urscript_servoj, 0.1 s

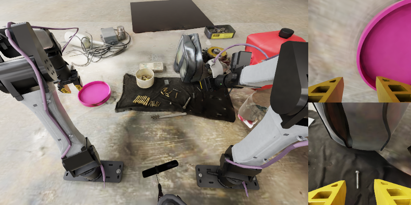R joints -9 95 47 -1 -29 -30, 402 -214 70, 64 39 -66, 52 -85 1, 30. L joints 28 115 90 -66 0 4, 330 409 69, -1 0 -100, 42 -91 0, 36. Camera -107 5 553, 61 4 -79, 5 -100 -1
servoj([-0.1606, 1.6642, 0.8161, -0.0119, -0.5049, -0.5270]) # right
rq_move(175) # right
servoj([0.4965, 2.0046, 1.5782, -1.1536, -0.0022, 0.0663]) # left
rq_move(158) # left

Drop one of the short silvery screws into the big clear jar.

servoj([-0.1540, 1.6962, 0.8144, 0.0153, -0.5151, -0.5138]) # right
rq_move(178) # right
rq_move(161) # left
